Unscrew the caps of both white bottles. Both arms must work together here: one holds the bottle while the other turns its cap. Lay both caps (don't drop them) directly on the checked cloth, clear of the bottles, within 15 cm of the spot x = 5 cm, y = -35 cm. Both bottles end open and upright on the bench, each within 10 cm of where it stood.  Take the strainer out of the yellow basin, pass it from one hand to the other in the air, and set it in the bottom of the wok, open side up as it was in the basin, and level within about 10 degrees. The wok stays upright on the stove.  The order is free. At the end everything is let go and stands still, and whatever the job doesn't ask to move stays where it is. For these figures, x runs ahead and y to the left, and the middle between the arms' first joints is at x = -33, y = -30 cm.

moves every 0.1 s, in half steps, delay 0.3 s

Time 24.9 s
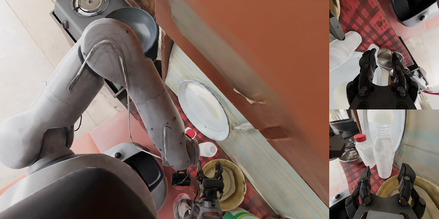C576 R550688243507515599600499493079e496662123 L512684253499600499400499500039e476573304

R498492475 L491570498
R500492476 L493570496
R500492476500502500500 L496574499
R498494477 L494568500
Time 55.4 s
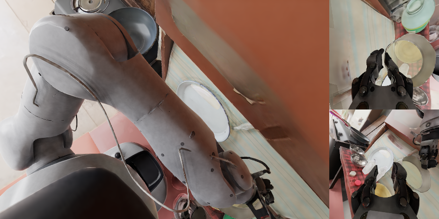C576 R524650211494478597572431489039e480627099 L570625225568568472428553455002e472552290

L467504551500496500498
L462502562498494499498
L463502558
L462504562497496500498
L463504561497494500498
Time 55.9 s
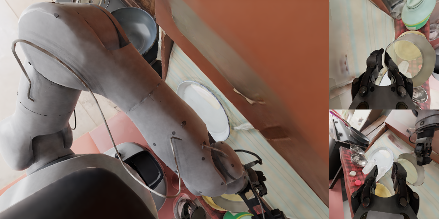C576 R524650211494478597572431489039e480627099 L565626232568568473429553453002e467551294

L462502559
L460502561498496499498
L462502559497494500498
L462504559497494500498
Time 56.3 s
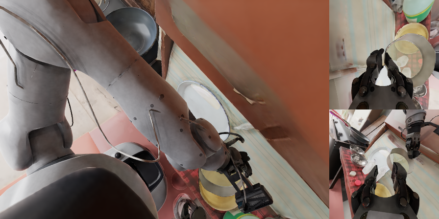C576 R524650211494478597572431489039e480627099 L557627244569567474430552451002e457551303

L462504559498496499498
L462504559498494499498
L462504559497494500498
L460504561496494499498
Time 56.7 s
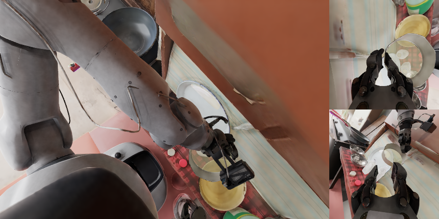C576 R524650211494478597572431489039e480627099 L549628256570567475432552448002e446551310

L462504559496492499498e436526534
L462506557496492499498
L462506559496492499498
L462506559494492500498
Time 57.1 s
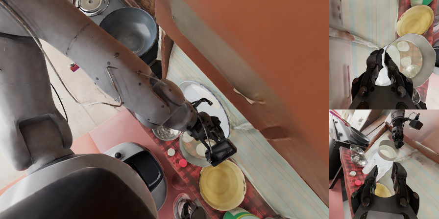C576 R524650211494478597572431489039e480627099 L541629268572566477435551444002e434554316

L463504558494490500498
L462506559494488498498
L460508558496488499498
L460510558494488500498
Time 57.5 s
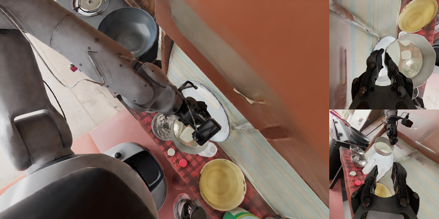C576 R524650211494478597572431489039e480627099 L533630280573565478438549439002e421560321

L462506559493488499498
L463508558493486499498e427564508
L463508558493486496498e426574502
L460510558491486498498
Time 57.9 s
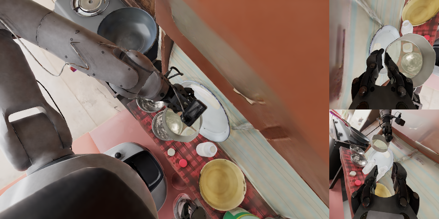C576 R524650211494478597572431489039e480627099 L525632292575564482443547432002e406569323

L462508557491484498498
L463506558493484496498
L462508559491482498498
L466508558490482496498
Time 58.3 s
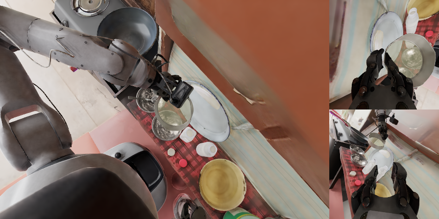C576 R524650211494478597572431489039e480627099 L517634304577562486451544425002e392584322

L466508558490482496498
L463508561490480496498
L463508561490480496498
L462512559490480496498
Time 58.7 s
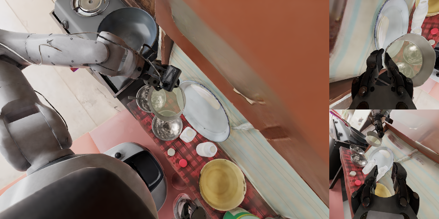C576 R524650211494478597572431489039e480627099 L509637315579561491460539417002e382604317

L460512561490478496498
L460514561490478499498
L459514560490480499498
L459514560489480498498
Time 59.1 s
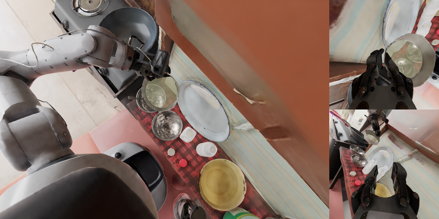C576 R524650211494478597572431489039e480627099 L501639327581559499473534410002e376618310

L459514560489478498498
L459516560489478498498
L458516561489478498498
L457516558490480499498
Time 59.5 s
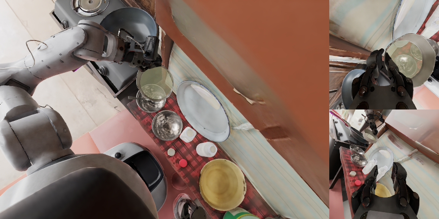C576 R524650211494478597572431489039e480627099 L493641338581558506487528405002e373624303

L457514558490480499498
L458516561489478498498
L459516560490478499498
L457516558490478499498
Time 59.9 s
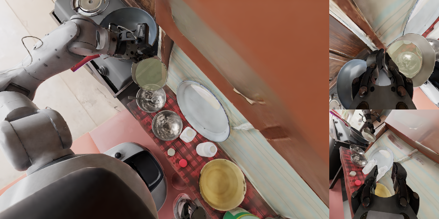C576 R524650211494478597572431489039e480627099 L485644350581558513501520402002e372627299

L456514560489478498498e502516491
L457516558489478498498e505516494
L460512558490478496498
L458512561489478498498
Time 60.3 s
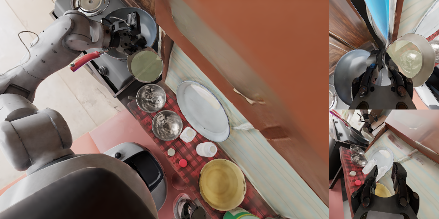C576 R524650211494478597572431489039e480627099 L477648362578559520516513402002e371629298

L459512560490480499498
L459514560491480498498
L459516560491480498498
L462516557490480499498
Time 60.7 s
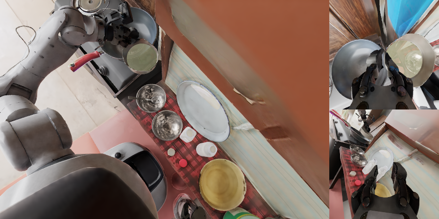C576 R524650211494478597572431489039e480627099 L469651373576559527530505405002e372630297

L463520555490482499498
L462526557491484498498
L464526554491484498498
L467528551493484499498
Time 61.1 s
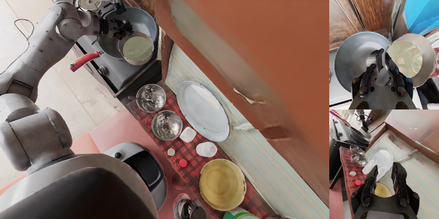C576 R524650211494478597572431489039e480627099 L461654385572561533543498410002e373629299

L467530553493484499498
L467532551493486499498
L467534551493486499498
L468536549493488499498
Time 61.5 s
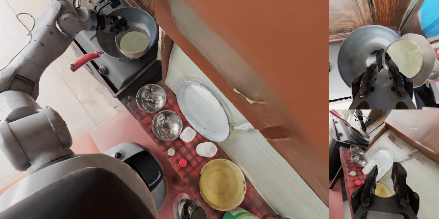C576 R524650211494478597572431489039e480627099 L454660395569562538553493415002e375628302

L471534546493490499498
L482522530497492500498
L486518522497494500498e513506509
L485520524497494500498
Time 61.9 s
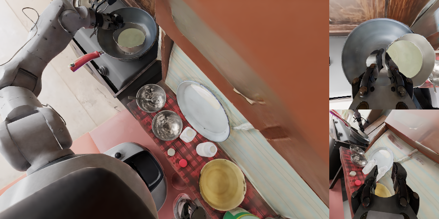C576 R524650211494478597572431489039e480627099 L448667405566563540560488421002e377627306

L485520524497494500498
L490516518
L491510516498498499498
L492508512
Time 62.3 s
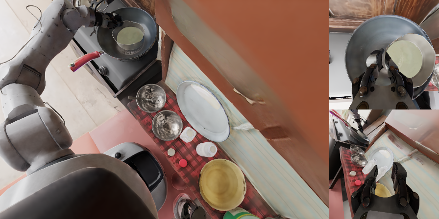C576 R524650211494478597572431489039e480627099 L445671410564564542563487423002e380627309

L494506510498496499498
L495504509
L495506509
L495506509
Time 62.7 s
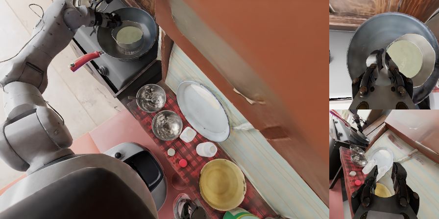C576 R524650211494478597572431489039e480627099 L443673412564564542564486424002e382627310

L495506509500498500498
L498502506
hold
hold
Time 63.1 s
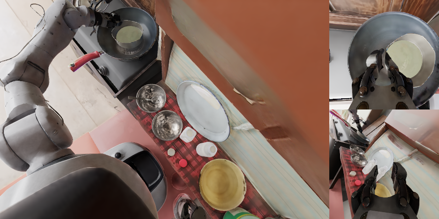C576 R524650211494478597572431489039e480627099 L443674414564564543565485425002e382627311

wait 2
L496522502497498500498
L496544502496496502498
L498556496494498500498
L500554497494498500498
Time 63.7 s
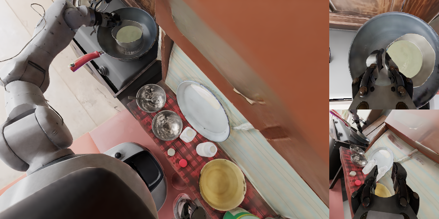C576 R524650211494478597572431489039e480627099 L442675415563564543565485426002e383628311

L501542498
L504530498
L501522498
L501518498
